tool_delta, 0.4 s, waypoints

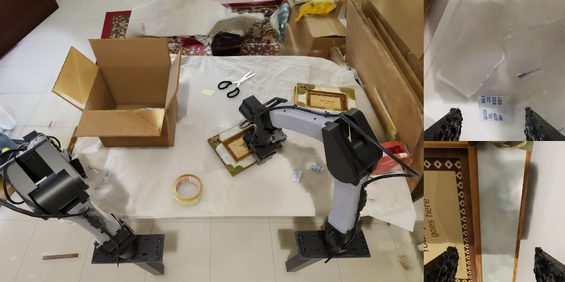R 148 803 469, -3 100 4, 51 5 -86, 61. L -471 814 361, -5 100 4, 82 1 57, 48. Camera 844, -1 84 55, 100 1 0

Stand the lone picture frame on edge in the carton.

R500501517495501501499 L493501516499493497501
